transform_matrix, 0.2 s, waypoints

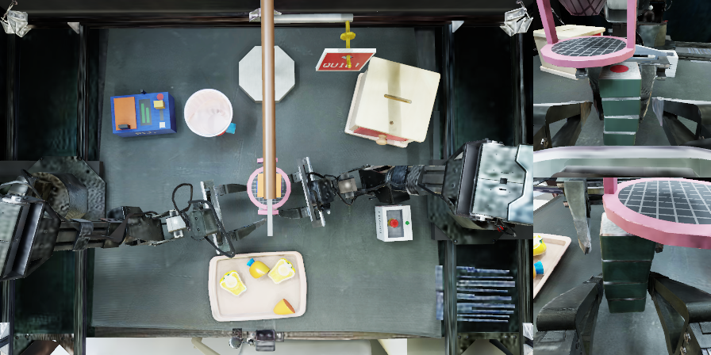R -3 -9 66, -22 96 -18, 97 23 2, 37. L -10 17 94, 22 -96 -18, -97 -22 0, 59. Camera 19 -3 861, 4 0 -100, 0 -100 0
right matrix: -0.055 0.974 -0.220 -0.003 0.168 0.226 0.959 -0.009 0.984 0.015 -0.176 0.066; gripper: 0.037
left matrix: 0.036 -0.975 0.221 -0.010 -0.176 -0.224 -0.959 0.017 0.984 -0.004 -0.179 0.094; gripper: 0.059

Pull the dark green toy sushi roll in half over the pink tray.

right matrix: -0.055 0.974 -0.220 -0.003 0.169 0.226 0.959 -0.009 0.984 0.015 -0.177 0.066; gripper: 0.000
left matrix: 0.036 -0.974 0.222 -0.004 -0.179 -0.225 -0.958 -0.002 0.983 -0.005 -0.182 0.090; gripper: 0.060
